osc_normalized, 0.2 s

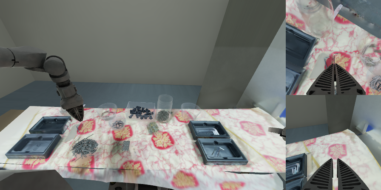R 112 -572 137, 71 -28 -65, -37 -93 0, 12. L 272 393 61, 4 -2 -100, 48 -88 3, 1. Base. Camera -233 26 557, 84 -1 -54, -1 -100 0

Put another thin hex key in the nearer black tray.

[0.000, 0.000, 0.000, 0.000, 0.000, 0.000, 0.78, -0.082, -0.127, 0.066, -0.037, -0.036, -0.215, 0.97, 0.000, 0.000, 0.000]
